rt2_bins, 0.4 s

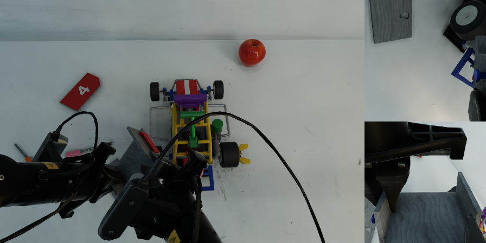R 285 67 259, 84 38 -40, 55 -56 62, 22. L 295 140 173, 33 -52 -79, 55 -57 61, 5. Camera 97 23 684, 53 0 -85, -1 -100 0

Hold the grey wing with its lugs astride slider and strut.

0 128 128 128 128 128 128 201 128 128 128 127 129 128 255
